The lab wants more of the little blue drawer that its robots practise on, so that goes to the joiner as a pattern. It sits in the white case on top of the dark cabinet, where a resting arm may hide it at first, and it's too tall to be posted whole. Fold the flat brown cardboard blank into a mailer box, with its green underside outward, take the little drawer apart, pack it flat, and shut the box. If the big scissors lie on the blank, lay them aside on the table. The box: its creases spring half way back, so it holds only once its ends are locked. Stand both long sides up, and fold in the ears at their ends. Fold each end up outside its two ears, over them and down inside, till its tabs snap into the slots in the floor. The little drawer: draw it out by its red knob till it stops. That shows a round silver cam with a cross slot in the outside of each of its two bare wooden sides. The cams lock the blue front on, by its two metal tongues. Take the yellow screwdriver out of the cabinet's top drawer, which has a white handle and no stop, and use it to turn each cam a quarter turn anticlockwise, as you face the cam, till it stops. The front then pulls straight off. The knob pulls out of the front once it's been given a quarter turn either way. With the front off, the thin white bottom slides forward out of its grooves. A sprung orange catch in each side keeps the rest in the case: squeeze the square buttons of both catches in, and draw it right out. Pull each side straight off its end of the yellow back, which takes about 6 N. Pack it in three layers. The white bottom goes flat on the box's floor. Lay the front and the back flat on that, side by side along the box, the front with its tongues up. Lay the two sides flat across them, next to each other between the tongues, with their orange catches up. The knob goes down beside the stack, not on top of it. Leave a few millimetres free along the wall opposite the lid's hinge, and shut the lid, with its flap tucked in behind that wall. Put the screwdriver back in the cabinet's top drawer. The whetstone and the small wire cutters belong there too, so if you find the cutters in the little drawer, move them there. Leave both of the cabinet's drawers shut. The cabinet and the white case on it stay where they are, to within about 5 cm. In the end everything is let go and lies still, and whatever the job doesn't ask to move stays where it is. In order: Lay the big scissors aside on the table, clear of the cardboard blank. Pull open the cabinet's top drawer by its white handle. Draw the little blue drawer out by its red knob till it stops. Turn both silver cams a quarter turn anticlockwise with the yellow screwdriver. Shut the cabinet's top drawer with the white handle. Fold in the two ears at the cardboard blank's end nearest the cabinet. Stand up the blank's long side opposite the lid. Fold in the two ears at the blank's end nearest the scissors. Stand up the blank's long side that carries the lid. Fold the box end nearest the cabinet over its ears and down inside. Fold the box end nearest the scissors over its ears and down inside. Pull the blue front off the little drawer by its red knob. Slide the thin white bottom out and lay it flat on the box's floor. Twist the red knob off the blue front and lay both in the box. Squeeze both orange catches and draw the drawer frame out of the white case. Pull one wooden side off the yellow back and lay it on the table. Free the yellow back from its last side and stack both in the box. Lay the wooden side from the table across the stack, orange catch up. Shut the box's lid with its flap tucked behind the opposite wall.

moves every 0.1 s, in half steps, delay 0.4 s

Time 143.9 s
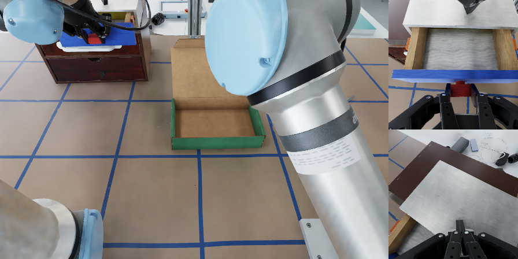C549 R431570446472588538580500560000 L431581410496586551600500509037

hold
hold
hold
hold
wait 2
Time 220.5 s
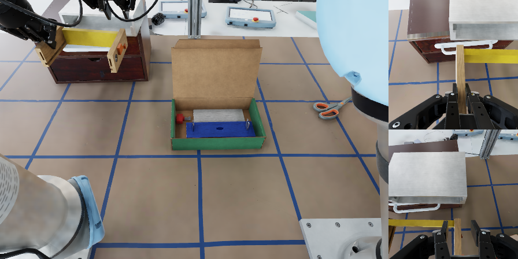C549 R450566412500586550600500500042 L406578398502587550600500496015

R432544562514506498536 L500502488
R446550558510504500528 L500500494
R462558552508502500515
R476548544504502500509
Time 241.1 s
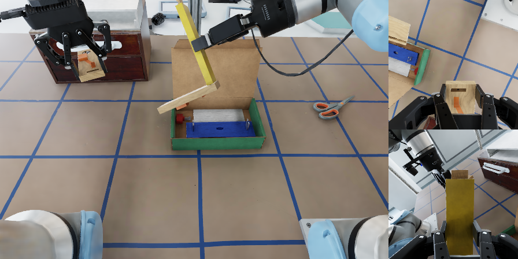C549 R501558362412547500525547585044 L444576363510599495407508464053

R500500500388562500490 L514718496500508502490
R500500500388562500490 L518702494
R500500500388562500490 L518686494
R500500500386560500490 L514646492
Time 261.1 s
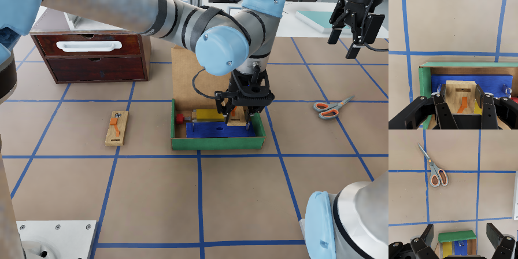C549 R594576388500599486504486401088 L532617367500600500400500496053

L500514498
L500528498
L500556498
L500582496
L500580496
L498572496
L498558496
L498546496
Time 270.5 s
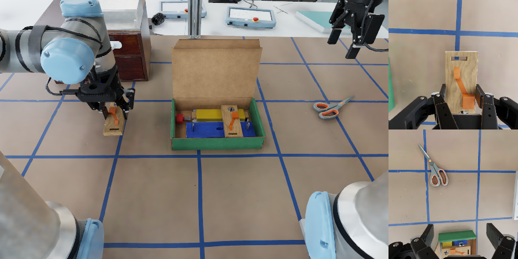C549 R594576388500599486504486401088 L444624377500600499400500495053

L700482506
L708488506
L712490504
L708492504
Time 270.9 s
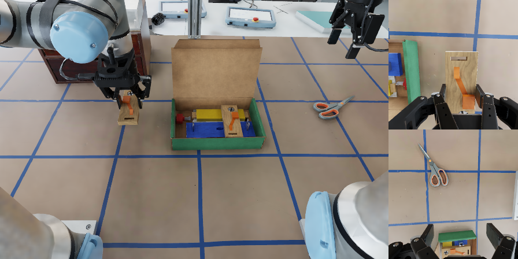C549 R594576388500599486504486401088 L459614378500600499400500495053

L706492504
L678506504
L654520502
L616532502
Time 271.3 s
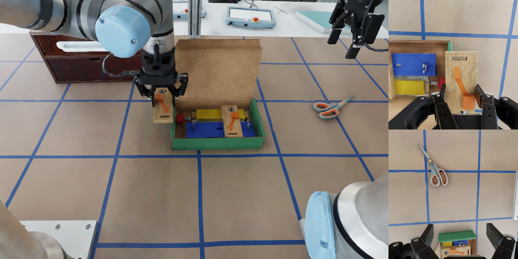C549 R594576388500599486504486401088 L483613379500600499400500495053

L584540502
L554530502
L532520502
L518510502
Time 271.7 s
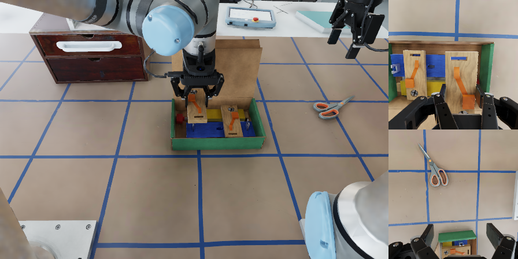C549 R594576388500599486504486401088 L503613379500600499400500495053

L508502502
L504498502
L502496502
L500496502
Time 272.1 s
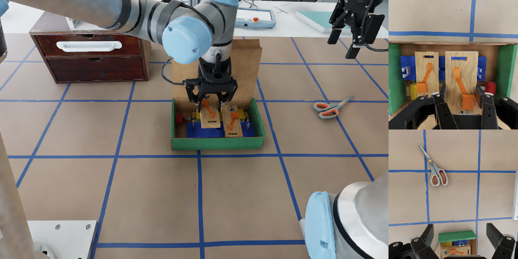C549 R594576388500599486504486401088 L513618379500600499400500495053

hold
hold
hold
hold
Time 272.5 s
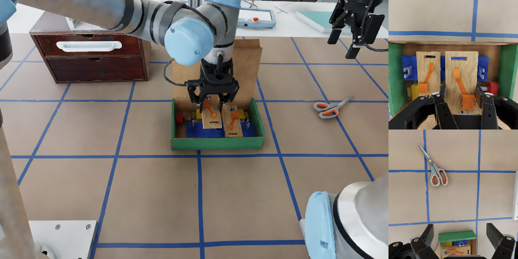C549 R594576388500599486504486401088 L514618379500600500400500495053

L498514500
L500526500
L500552500
L500578498
L498576498
L498568498
L498556498
L498544498
L498532498
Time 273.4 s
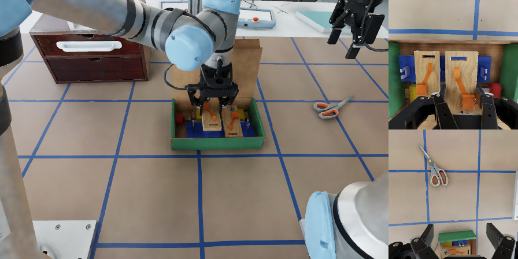C549 R594576388500599486504486401088 L514623380500600500400500495053

L498522498
L500514498500502500514
L500510498500502500506
L500506498500502500506
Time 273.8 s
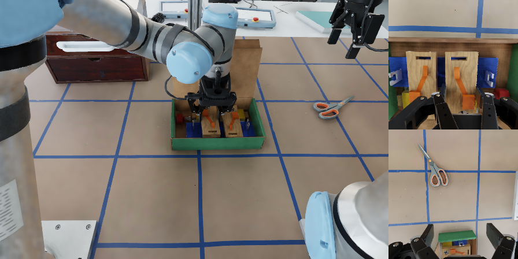C549 R594576388500599486504486401088 L514630380500600500400500495053

L500504498500500500506
hold
hold
hold
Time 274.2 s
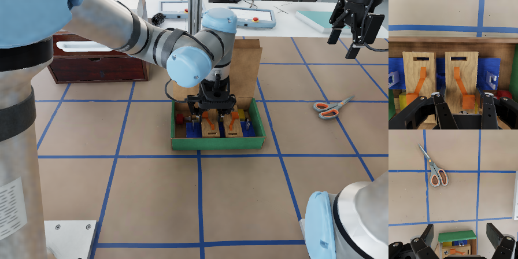C549 R594576388500599486504486401088 L514631380500600500400500496055

hold
hold
hold
hold
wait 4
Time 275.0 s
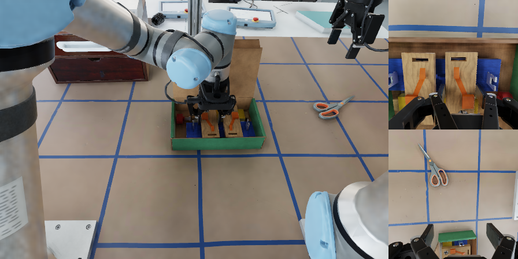C549 R594576388500599486504486401088 L514632379500600500400500495059

hold
L500484502
L500468502
L494432500
L488398500
R486500504 L470384498500500500506
R472498506 L452378496500500500506
R434496516 L412394490500500500506
R400494524 L376410484500500500506
R362492534 L340428476
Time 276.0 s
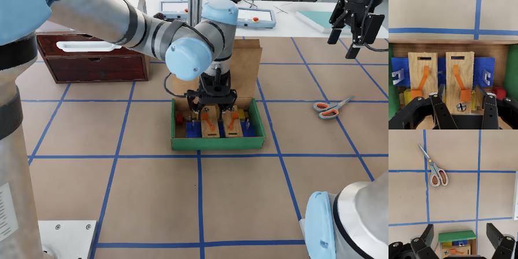C549 R594576388500599486504486401088 L513625379500600500400500495059

R336492538 L316440470
R316490542 L302446468
R306490544 L296450466
R300492544 L302454466
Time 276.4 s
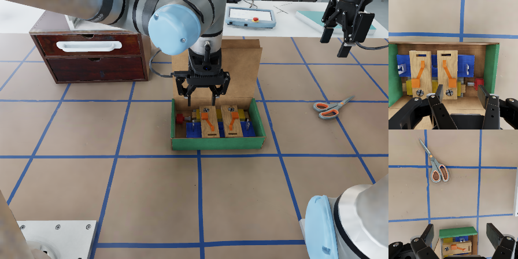C549 R589576390500599486504486401088 L507612379500600500400500495065

R298492542 L310458466
R296498532 L344466470
R294502522 L376474476
R302508512 L420484482
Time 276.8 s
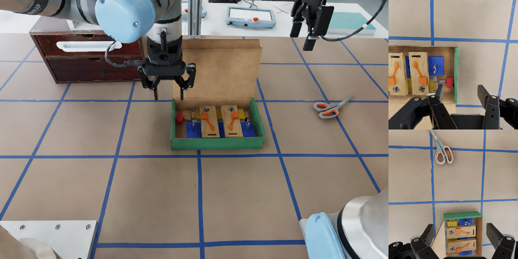C549 R566575395500599486504486401088 L481604376500600500400500495065

R312512504 L452492488
R346512500 L476498492
R380510498 L488502496
R420508498 L494502496
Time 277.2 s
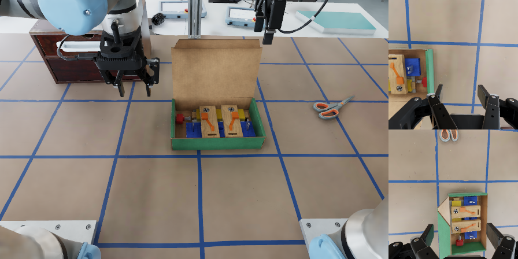C549 R542575400500599486504486401088 L461599372500600500400500495065

R452504498 L498504498
R474502500
R488500500
R494500500
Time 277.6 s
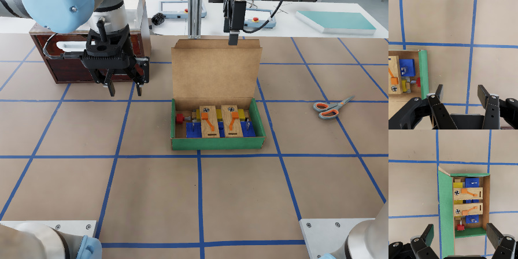C549 R523576400500599486504486401088 L457598372500600500400500495065

hold
hold
hold
hold
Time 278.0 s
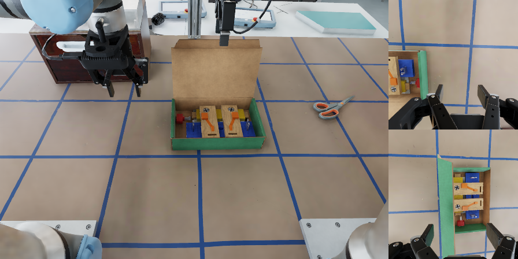C549 R518576400500599486504486401088 L457598371500600500400500495065

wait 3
R502514500
R502530498
R500558494
R500582492
R500588484
R500586476
